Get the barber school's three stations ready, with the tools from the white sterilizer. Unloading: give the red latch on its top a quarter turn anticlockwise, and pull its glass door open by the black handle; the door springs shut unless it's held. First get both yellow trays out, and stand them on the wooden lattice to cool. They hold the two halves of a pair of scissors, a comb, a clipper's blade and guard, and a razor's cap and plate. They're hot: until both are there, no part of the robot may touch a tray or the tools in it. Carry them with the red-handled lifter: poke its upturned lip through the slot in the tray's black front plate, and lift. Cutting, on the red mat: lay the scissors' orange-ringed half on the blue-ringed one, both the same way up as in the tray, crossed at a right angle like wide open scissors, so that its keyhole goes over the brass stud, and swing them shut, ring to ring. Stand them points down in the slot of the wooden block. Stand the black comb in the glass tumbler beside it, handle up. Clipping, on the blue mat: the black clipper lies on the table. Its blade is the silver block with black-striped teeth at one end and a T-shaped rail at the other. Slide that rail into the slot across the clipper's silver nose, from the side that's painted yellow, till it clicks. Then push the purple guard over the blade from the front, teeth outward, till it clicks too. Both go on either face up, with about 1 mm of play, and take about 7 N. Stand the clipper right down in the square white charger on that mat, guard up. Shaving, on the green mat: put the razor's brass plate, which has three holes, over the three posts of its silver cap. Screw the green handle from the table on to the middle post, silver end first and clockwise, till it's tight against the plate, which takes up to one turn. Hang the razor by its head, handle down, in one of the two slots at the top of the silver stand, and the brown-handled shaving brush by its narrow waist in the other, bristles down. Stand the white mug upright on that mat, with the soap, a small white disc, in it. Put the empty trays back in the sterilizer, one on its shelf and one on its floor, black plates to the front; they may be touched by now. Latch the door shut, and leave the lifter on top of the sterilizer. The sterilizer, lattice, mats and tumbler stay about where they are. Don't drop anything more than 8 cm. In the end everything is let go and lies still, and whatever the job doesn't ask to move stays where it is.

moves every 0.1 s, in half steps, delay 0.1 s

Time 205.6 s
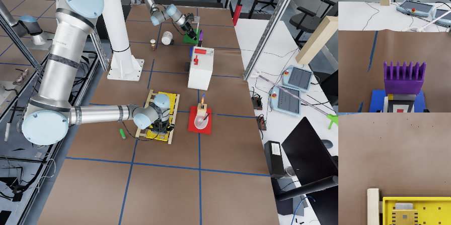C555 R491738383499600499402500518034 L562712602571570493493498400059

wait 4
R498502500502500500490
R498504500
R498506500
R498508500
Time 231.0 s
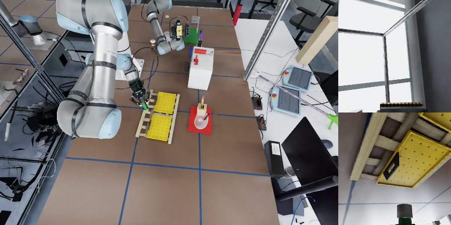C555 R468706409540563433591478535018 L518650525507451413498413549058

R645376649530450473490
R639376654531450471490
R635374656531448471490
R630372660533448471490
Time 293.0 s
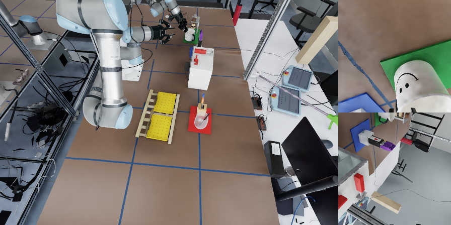C555 R508644510581523553495411546033 L544722649554582481547490588026

L425488686533522529500
L421494704537524531500
L418498715537526535500
L416498719537528535500
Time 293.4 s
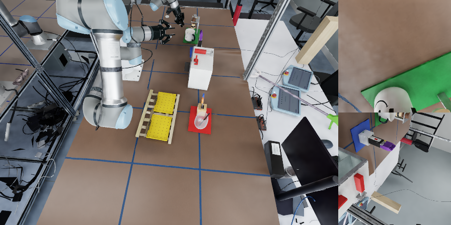C555 R508644510581523553495411546033 L536720669543589488555484582026

L415498721536528537500
L415500723534530539500
L413500725532530541500
L413500725532530541500
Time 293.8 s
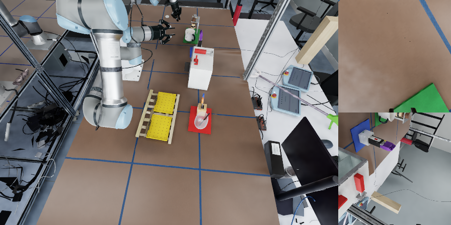C555 R508644510581523553495411546033 L526720695529596499567481571026

L413500723530530541500
L413500723528530544500
L413504721526530544500
L414508719524530544500
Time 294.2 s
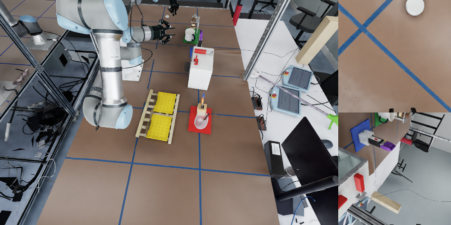C555 R508644510581523553495411546033 L517720722513599509579484559026

L420520696522526540500
L428530676518524537500
L443536640513518529500
L456540609510514523500
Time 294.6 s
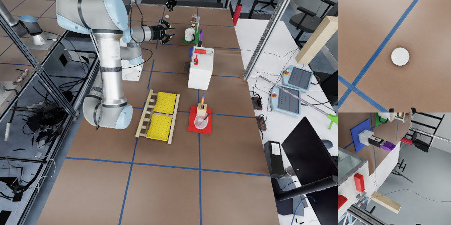C555 R508644510581523553495411546033 L506723749496598519588494548026

L469538575507510515500
L477534554505506512500
L485526536503504508500
L490518523503504506500
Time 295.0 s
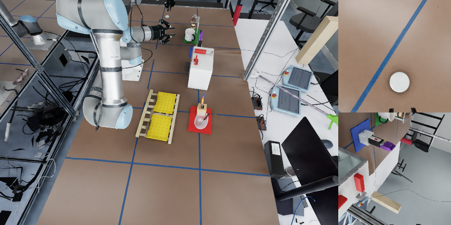C555 R508644510581523553495411546033 L503727757491597522590498544026

L495512513
L497506506
L498502504
hold
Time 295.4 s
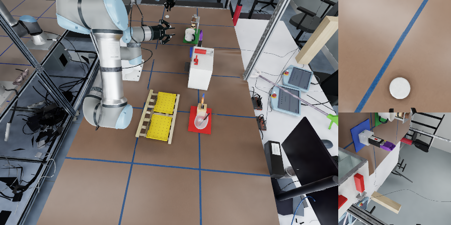C555 R508644510581523553495411546033 L502729759489597523590500543026

hold
hold
L497512506500500500533
L495524513500502500533
L488552523500504500533
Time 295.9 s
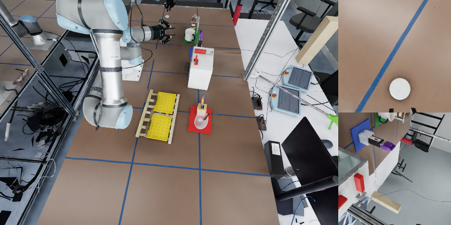C555 R508644510581523553495411546033 L502729760489597523590500543026

L483576534500508498533
L483588536500508498519
L483592536500508498505
L487582529
